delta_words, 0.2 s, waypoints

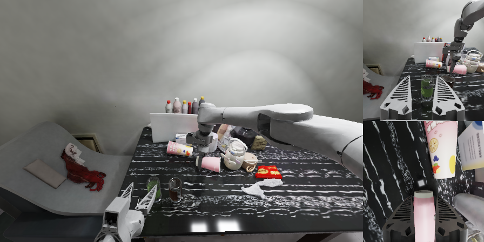R 121 644 550, 1 100 7, 30 -7 95, 75. L -148 505 299, 10 34 93, 99 0 -11, 84. Base. Camera 676, 0 54 84, 100 0 0

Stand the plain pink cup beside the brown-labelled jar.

R right 0 tipaway 0 close 12 L right 0 tipaway 0 open 2 B500500500
